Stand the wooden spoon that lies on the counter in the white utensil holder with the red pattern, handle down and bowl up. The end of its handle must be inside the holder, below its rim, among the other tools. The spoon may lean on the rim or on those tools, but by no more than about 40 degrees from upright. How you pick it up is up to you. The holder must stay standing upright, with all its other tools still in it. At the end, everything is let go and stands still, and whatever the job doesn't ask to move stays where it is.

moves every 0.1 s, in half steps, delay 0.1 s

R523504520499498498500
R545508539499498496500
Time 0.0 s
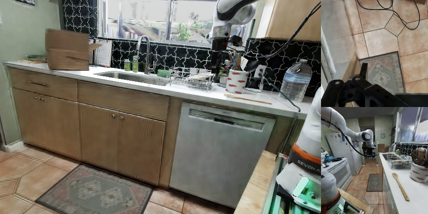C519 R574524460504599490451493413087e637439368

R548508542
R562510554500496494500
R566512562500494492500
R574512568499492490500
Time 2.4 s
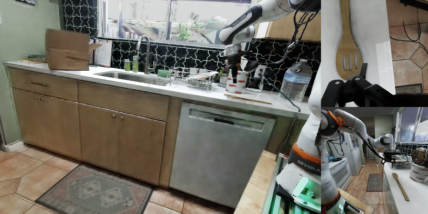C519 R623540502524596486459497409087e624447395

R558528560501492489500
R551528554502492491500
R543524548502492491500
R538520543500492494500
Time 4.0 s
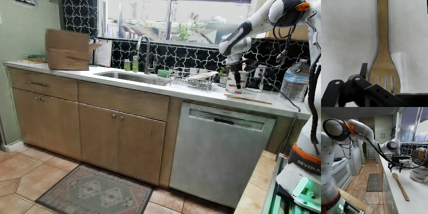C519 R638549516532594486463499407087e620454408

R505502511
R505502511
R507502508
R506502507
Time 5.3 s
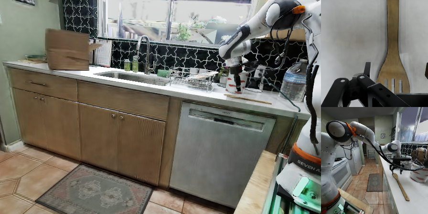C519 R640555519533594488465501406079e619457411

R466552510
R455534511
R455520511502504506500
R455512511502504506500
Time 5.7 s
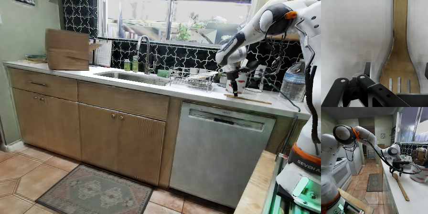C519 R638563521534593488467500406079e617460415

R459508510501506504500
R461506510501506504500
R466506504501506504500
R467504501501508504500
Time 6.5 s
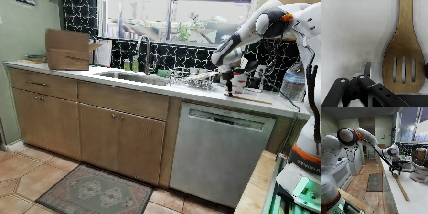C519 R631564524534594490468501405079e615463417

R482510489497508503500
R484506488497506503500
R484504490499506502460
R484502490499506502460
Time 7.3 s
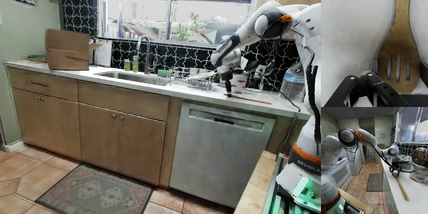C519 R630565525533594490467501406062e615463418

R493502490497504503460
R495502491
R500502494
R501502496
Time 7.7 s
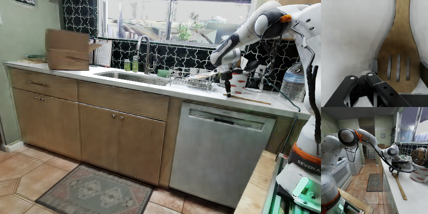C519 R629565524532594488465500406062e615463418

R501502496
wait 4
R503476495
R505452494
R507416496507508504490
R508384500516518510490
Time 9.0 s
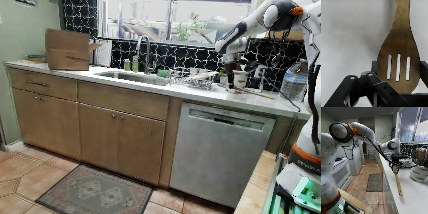C519 R629547523524597491452504412062e619457411

R523346501529540521490
R525348501527540521490
R528346502527538519490
R531346505527538519490
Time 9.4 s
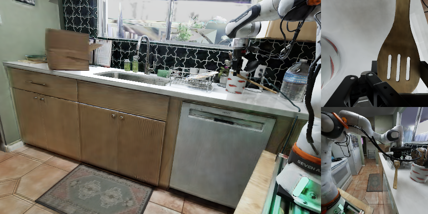C519 R632525523512599501434509425062e625450402

R534344509527540519490
R536344510527540519490
R541346511527540519490
R543348512526540517490
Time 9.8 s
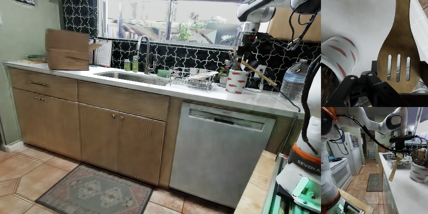C519 R636504524503599512419509441062e630446396

R546354513526540517490
R546358515526540517490
R548366515527540519490
R548372513527540519490
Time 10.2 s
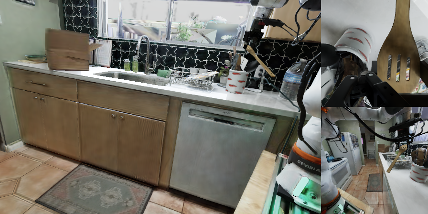C519 R641483526496597525408507460062e633444392

R543392512524536516490
R539410511520532513490
R531434512517526509490
R525450513516520506490
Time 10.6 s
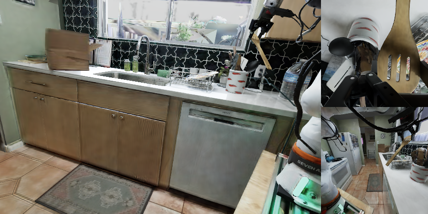C519 R646468526493593535402501478062e635443389

R519466515513514502490
R517476516511508501490
R515484514508504500490
R515486514508502498490
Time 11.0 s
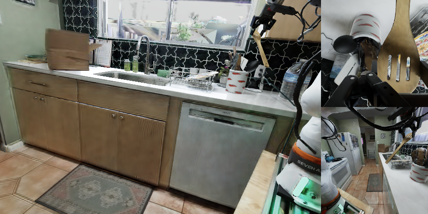C519 R647465526492592538401498484062e636443388

R517486514508502498490
R517486514508502498490
R514488511506502498490
R508492506
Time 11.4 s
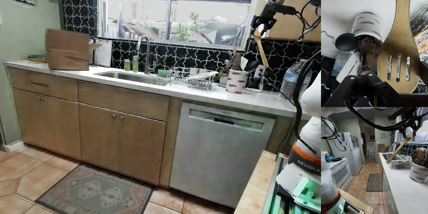C519 R648464527493591540401499485062e636443388

R501494504
R499496502
hold
hold
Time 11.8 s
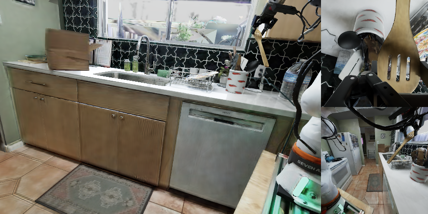C519 R649463528493591542401499486062e636443388

hold
hold
hold
hold
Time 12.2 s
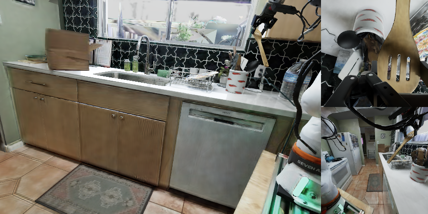C519 R649463528493591542401499485062e636443388

R500492529506502498490
R501482558511504497490
R500482556511504497490
R504478570513506496490
R508474581518508497490
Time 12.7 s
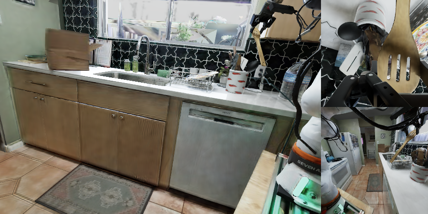C519 R648460533494589546401501486062e635444391

R510466591520508496490
R517462597522510496490
R522460600524512495490
R523458599525512494490
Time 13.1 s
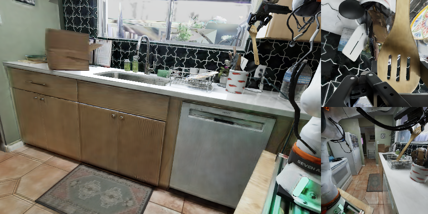C519 R649455545497583555401503489062e633447398

R527456598530514495490
R529454596532516495490
R528460581530516495490
R531460574534516496490
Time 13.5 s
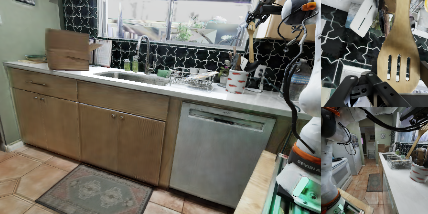C519 R651448558503574567400508496062e632451406

R535460569539518497490
R539466555543518496490
R541478540543520498490
R536498514543520496490
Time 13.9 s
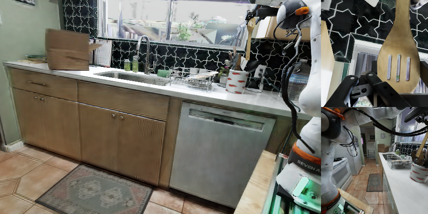C519 R656440569511557582401511506062e630453409

R530512495541518496490
R524536482537514497490
R522554477531510499490
R519568480517506501490
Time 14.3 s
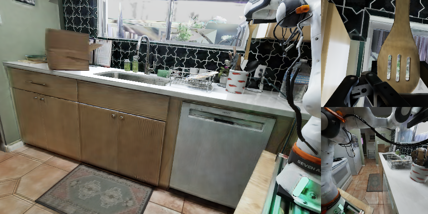C519 R662438574522534591403512519062e628452407

R512570486507502502490
R505560490
R502546493
R499536496
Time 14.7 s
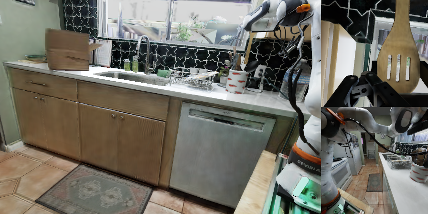C519 R665447573525529592403511523062e627452406

R496528495
R497526497
R497526497
R499530496
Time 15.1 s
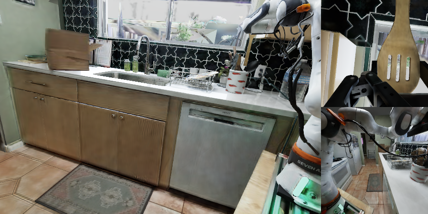C519 R665449574525529592403511523062e627452406

R499532496
R499530496
R497524497
R497518497
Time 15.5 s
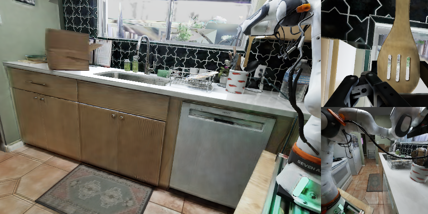C519 R665452574525529592403511523062e627452406

R497514497
R497512497
R497512497
R498510494
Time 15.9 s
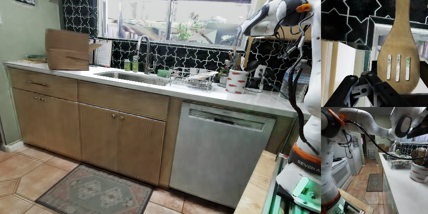C519 R665453574525529592403511523062e627452406

R498506494
R498502494
R498500492
R498498492
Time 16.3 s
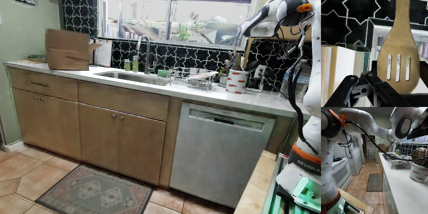C519 R665454574524529593403510522062e628452406

R498498494
hold
hold
hold
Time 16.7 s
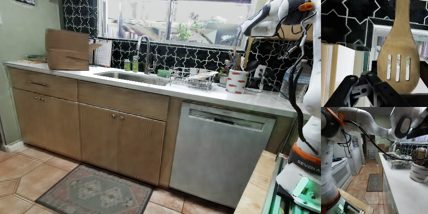C519 R665453573524529593403510522062e628451405

hold
hold
hold
hold
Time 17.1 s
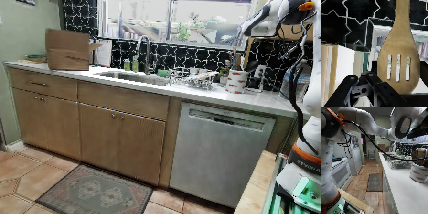C519 R665454573524529593403510521062e628451405

R500512500
R502524499
R502538501
R502544501
R505556503
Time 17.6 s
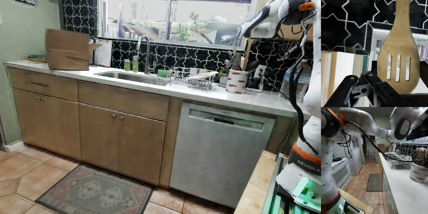C519 R665457573524531592403511521062e628451405

R507566504501500502490
R516578510499500504490
R527586513500502506490
R529564512502502506490
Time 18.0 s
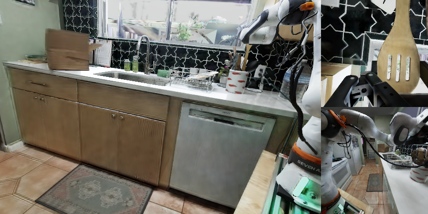C519 R664468573522532592403510520062e629451406

R533568513502504508490
R534574515500504508490
R532566516500504508490
R534570515500504508490
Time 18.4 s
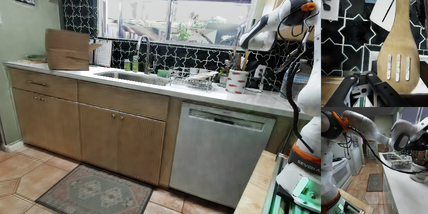C519 R666478574521534592402507519062e631453408

R534570515500504508490
R533564513500504508490
R535560512500504508490
R534552511502506508490
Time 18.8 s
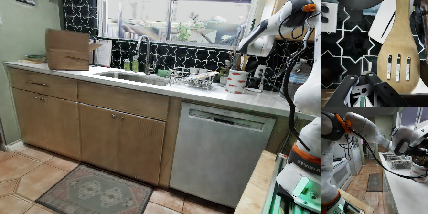C519 R666487574519536591402505518062e634454410

R534546509502506506490
R534540509502506506490
R532538509502506506490
R533534507502506506490
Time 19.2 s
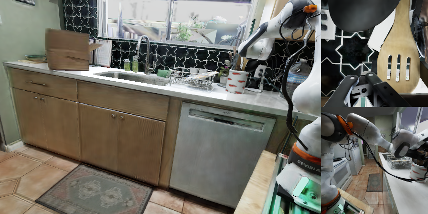C519 R667492575518537591402504518062e635455412

R535534506502506506490
R535532506501506504490
R535530506501508504490
R535528506501508504490
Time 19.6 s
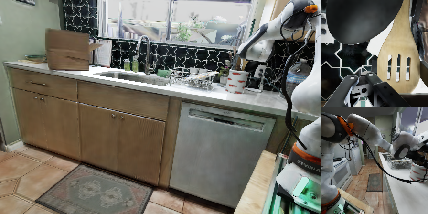C519 R666495575517538591402503518062e636455412

R533524507503508503490
R533520507503508503490
R533518507503508503490
R533516507501508504490
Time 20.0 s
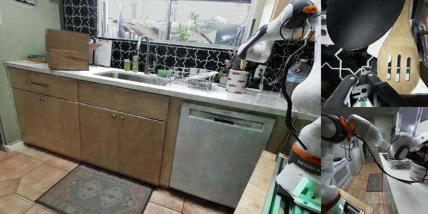C519 R667496575518537591402503518062e636456413

R533516505501508504490
R531514505501506502490
R525510507
R521504506
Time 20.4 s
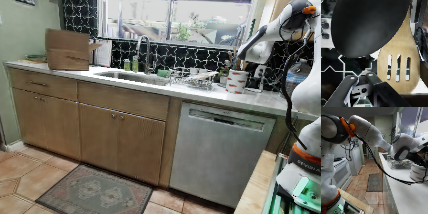C519 R668498575519538591402500520062e636456413

R516498506
R514496504
R511496503
R507496502
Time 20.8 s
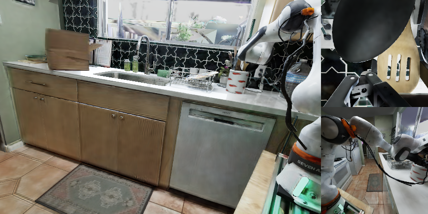C519 R670499576520537591402500521062e636457414

R504498501
R500498500
hold
R498500499500498500522
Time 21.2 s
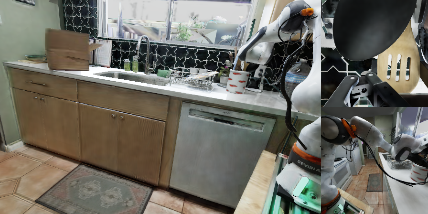C519 R671498576520537591402501521062e637457415

R499500498500498500522
R498500499500500500522
R492500500501500502515
R480500502501498504505
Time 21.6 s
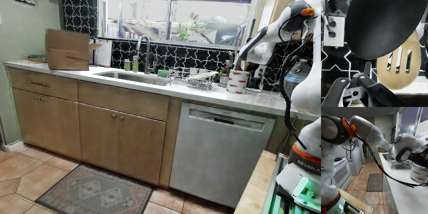C519 R674498576521537590402503522081e637457415

R478502502
R482502501
R491500498
hold
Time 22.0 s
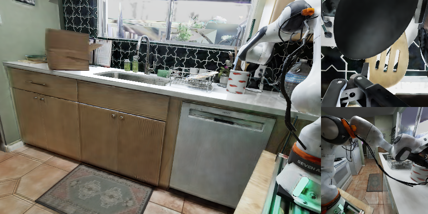C519 R671498576520537591402503520084e637457415

hold
hold
hold
R498492480492502502500
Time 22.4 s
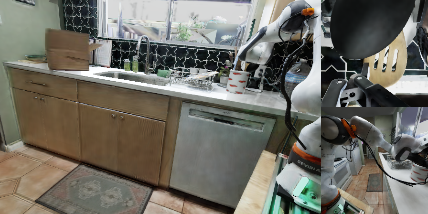C519 R670498576520537591402501521084e637457414

R494482460487502504500
R485460427475500507500
R473444397464500511500
R470436386460500512500
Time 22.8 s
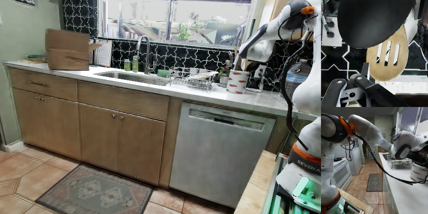C519 R671495573521541589402503521084e635455411

R471440383462500513500
R478462400469500514500
R483480422474500512500
R486498448483498507500
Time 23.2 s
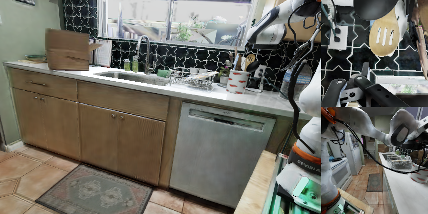C519 R668483561519555581402502522084e633447397

R486508469489498505500
R486512481492498502500
R487512485492498502500
R488508487494498502500
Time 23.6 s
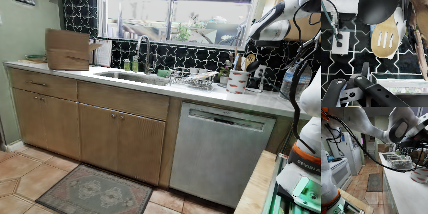C519 R668483557518558579402501522084e635445393

R488504487494498502500
R490502488
R493500490
R496498493
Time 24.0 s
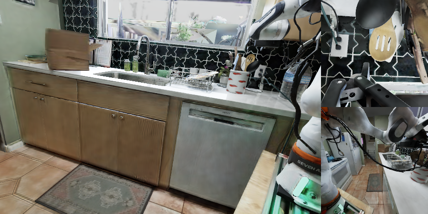C519 R667484556518560578402501521084e634445393

R499498496
hold
hold
hold
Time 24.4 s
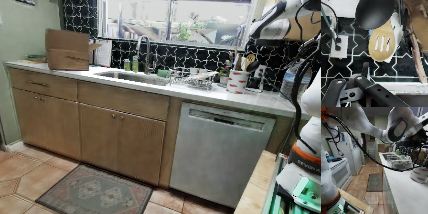C519 R666484555517561578402501521084e635444392

hold
hold
hold
hold
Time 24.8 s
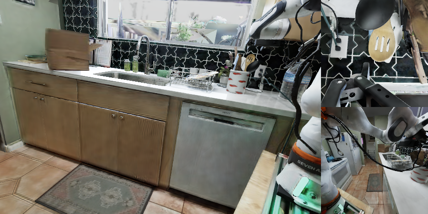C519 R666484555517561578402501521084e635444392

hold
hold
hold
hold
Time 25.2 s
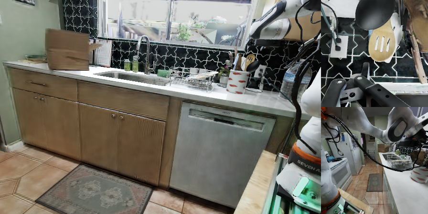C519 R666484555517561578402501521084e635444392

hold
hold
hold
hold
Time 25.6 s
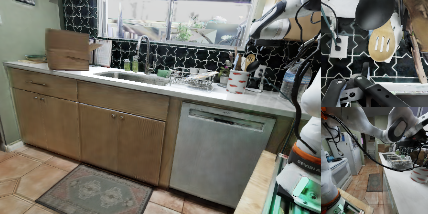C519 R666484555517561578402501521084e635444392

done
